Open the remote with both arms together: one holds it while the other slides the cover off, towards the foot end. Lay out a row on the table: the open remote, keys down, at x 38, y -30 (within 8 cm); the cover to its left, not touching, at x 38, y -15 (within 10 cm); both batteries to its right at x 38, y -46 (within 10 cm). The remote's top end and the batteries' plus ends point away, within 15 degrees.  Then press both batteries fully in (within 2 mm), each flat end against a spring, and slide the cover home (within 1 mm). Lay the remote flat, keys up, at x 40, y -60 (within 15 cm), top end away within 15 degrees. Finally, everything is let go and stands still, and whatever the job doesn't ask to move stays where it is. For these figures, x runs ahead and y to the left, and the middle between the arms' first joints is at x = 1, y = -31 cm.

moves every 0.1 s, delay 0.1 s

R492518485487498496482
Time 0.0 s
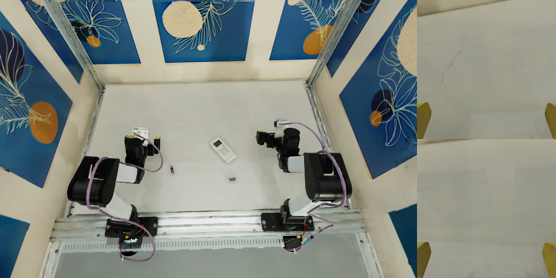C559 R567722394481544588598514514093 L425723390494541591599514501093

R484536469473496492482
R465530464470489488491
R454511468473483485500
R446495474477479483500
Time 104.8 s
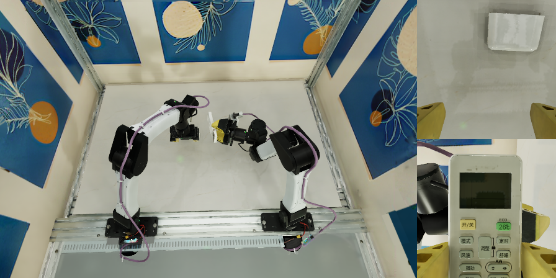C559 R501701384403497525497600501054 L473726384504600505600496501069

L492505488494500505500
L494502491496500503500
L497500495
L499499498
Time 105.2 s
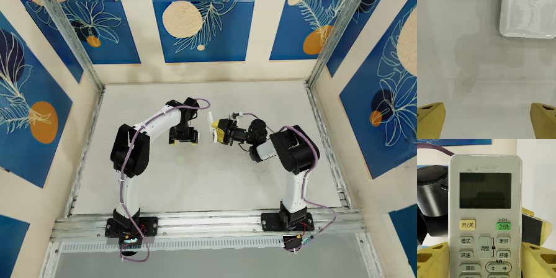C559 R501701384403497525497600501054 L471728381499600500600501501069

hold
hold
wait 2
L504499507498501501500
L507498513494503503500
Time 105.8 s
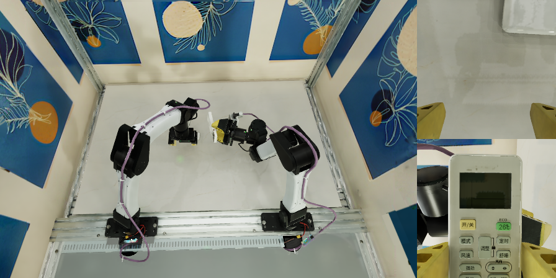C559 R501701384403497525497600501054 L470728380498600499600502501069

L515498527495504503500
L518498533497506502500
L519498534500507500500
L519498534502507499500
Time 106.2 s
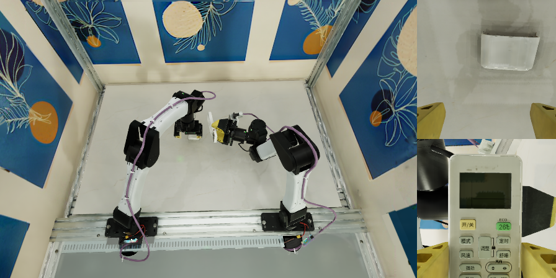C559 R501701384403497525497600501054 L476727391498600498600502500069

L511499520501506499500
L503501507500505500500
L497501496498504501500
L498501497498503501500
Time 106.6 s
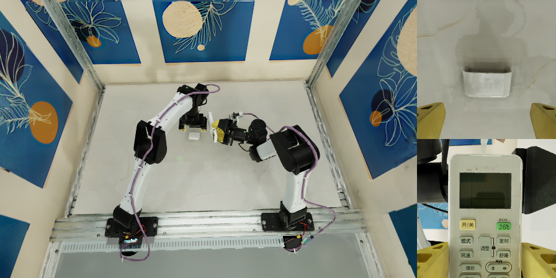C559 R501701384403497525497600502054 L481727399499600501600501498069

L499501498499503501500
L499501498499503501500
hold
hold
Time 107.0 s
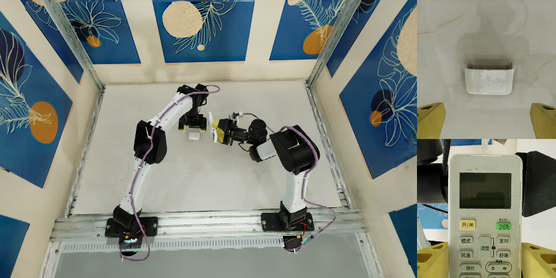C559 R501700384403497525497600502054 L480727398499600500600501496069

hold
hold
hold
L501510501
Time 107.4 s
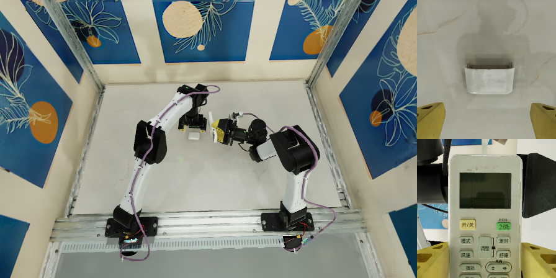C559 R501700384403497525497600502054 L480727398498600500600502495069

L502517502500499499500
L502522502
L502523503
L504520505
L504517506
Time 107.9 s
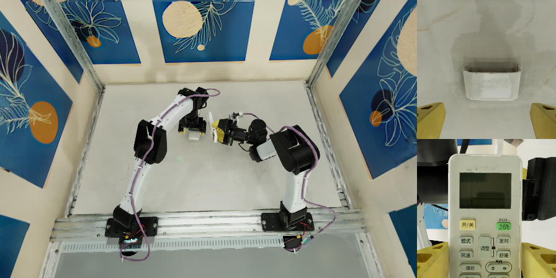C559 R501700384403497525497600502054 L480732397497600498600503495069

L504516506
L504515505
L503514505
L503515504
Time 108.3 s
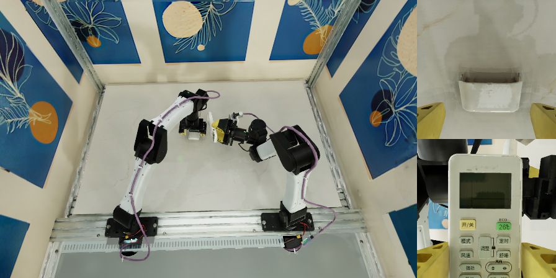C559 R501700384403497525497600502054 L480735397498600499600502495069

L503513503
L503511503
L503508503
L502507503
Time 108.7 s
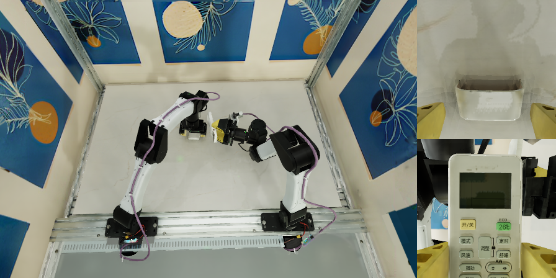C559 R501700384403497525497600502054 L480737398498600499600502495069

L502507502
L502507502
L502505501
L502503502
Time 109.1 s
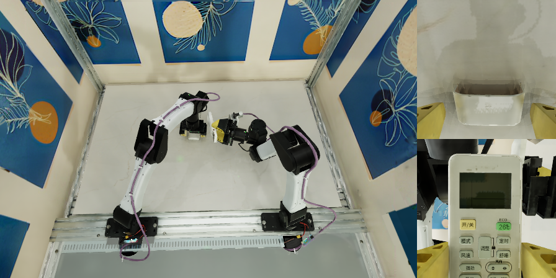C559 R501700384403497525497600502054 L480738398498600499600502495069

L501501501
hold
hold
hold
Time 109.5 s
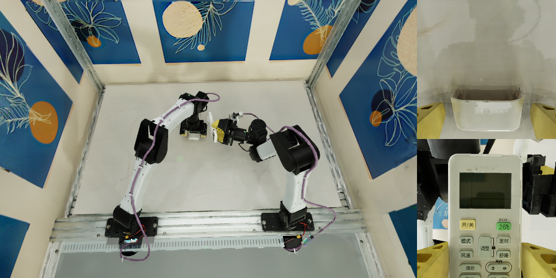C559 R501700384403497525497600502054 L480738398499600500600501495069

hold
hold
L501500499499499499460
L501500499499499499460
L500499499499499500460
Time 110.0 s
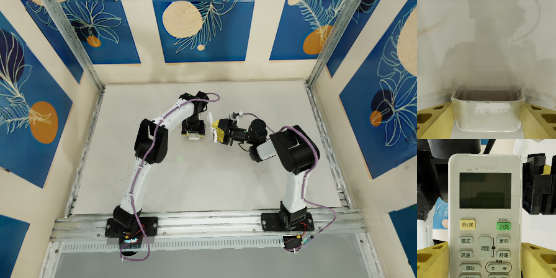C559 R501700384403497525497600502054 L480738398499600500600501495052

L501499499499500500460
L500500499499500500460
L506486499498500496490
L512473498498500493490
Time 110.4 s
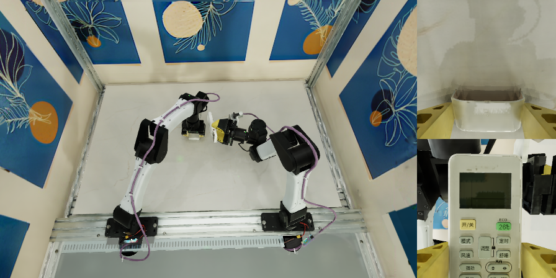C559 R501700384403497525497600502054 L481738398499600500600501495053

L520454501502500483490
L523441502506500475490
L521438494507499469490
L519431493510499463490
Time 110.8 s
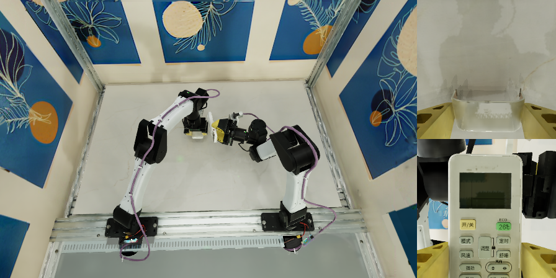C559 R501700384403497525497600502054 L486733397512599497599488495053

L519429492512499458490
L521432492513499455490
L522434492515500453490
L522432491516501451490
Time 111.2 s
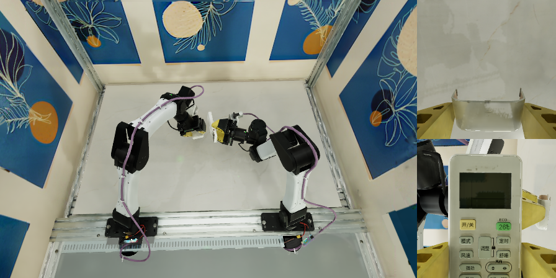C559 R501700384403497525497600502054 L487720389544590500590456500053

L521427492520501450490
L520421494524502449490
L518413494530502449490
L516405495535503449490
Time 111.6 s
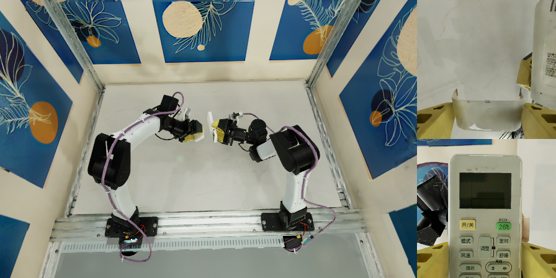C559 R501700384403497525497600502054 L489710382576564508564424500053

L510434484519497456490
L505464473501493463490
L514481475494496474490
L527480486495500482490
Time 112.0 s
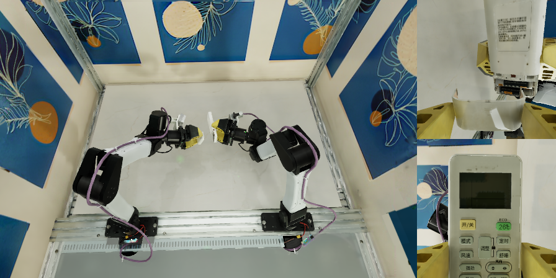C559 R501700384403497525497600502054 L490706373592535517535406504053

L528466500505502486490
L518470503508502490490
L507473507510500493490
L504475507510500494490
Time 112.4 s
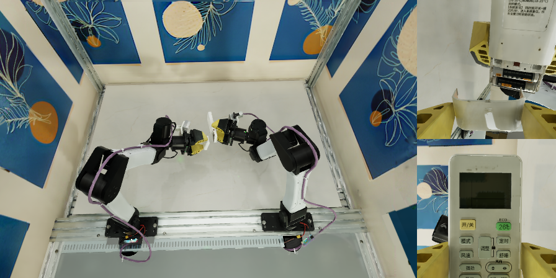C559 R501700384403497525497600502054 L496705370595528514526404512053

L503476506511500495490
L503477506511500495490
L502479505510500496490
L502482504508500496490
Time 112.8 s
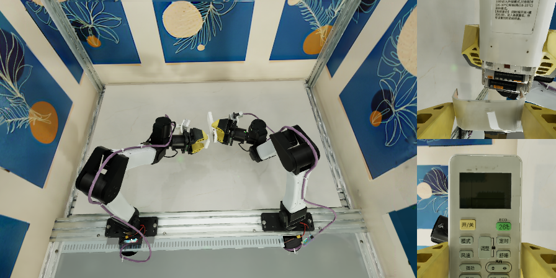C559 R501700384403497525497600502054 L497703371595526516524403509053

L501486503506500497490
L501488502504500498490
L500491500503501499490
L500493500
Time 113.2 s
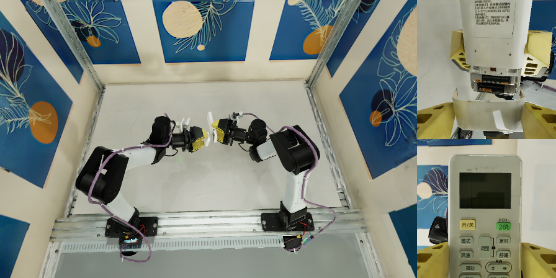C559 R501700384403497525497600502054 L497701372596523517522403505053

L500496499
hold
L500502498
L500502499
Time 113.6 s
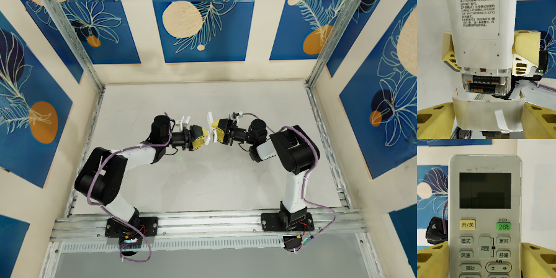C559 R501700384403497525497600502054 L497699372596521517521402503053

L500502499
L499502499
L500502499
L499502500
L499502500
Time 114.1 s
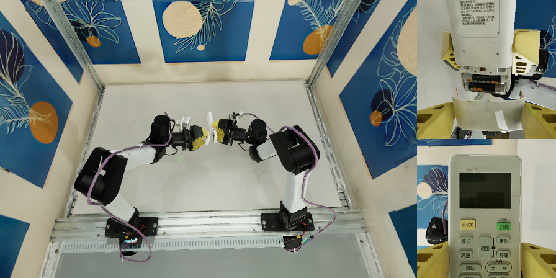C559 R501700384403497525497600502054 L497699372596521516521402503053

L500502500
hold
hold
hold
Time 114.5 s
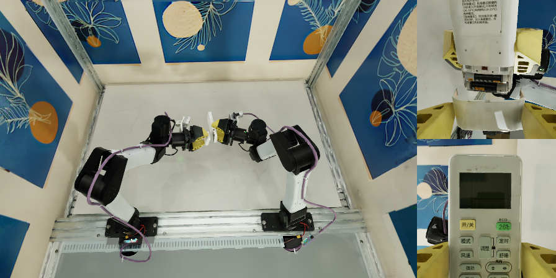C559 R501700384403497525497600502054 L497699371596522516522402503053

L506500502499498499490
L512499503499496499490
L512499504499496498490
L513499507499496499490
L511500510499495499490
L508502511499495499490
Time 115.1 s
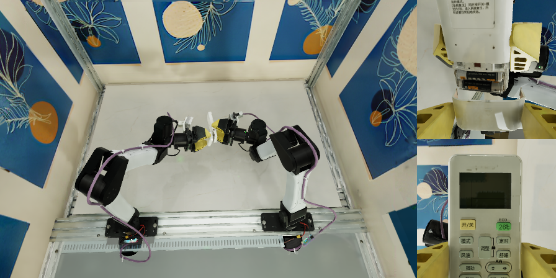C559 R501700384403497525497600502054 L500698370597521515521402503053

L508506509498495500490
L507509509498495500490
L506509509498496500490
L505508508498496500490
